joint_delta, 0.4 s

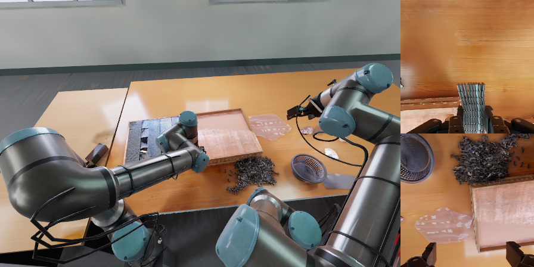R joints 46 -126 111 -94 -70 -41, 375 -365 412, 46 4 -89, 0 100 4, 87. L joints 43 -91 124 -123 -90 -50, 385 91 118, -1 0 -100, -6 100 0, 28. Camera -118 69 925, 64 -3 -76, -6 -100 -1

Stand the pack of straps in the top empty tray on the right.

L503546454500500497472
